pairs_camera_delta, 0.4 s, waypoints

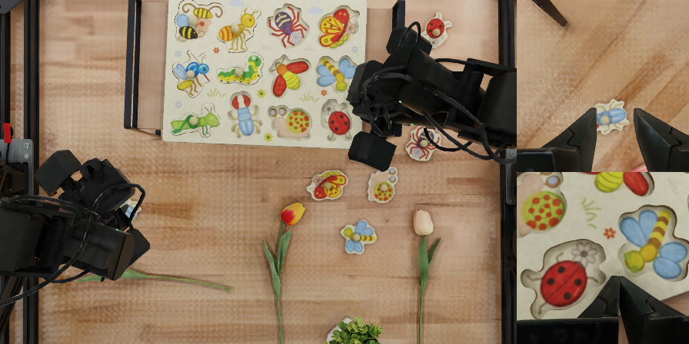R 142 -107 706, -51 -18 84, 34 -94 0, 0. L -221 46 746, 21 -15 97, 66 75 -2, 26. Camera 871, -1 -1 -100

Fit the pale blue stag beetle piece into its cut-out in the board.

R: rotation rx=+0.0 ry=+0.1 rz=+0.0 | L: position x=-36 y=+28 z=+73 rotation rx=-0.5 ry=-0.4 rz=-6.8 grip=+1
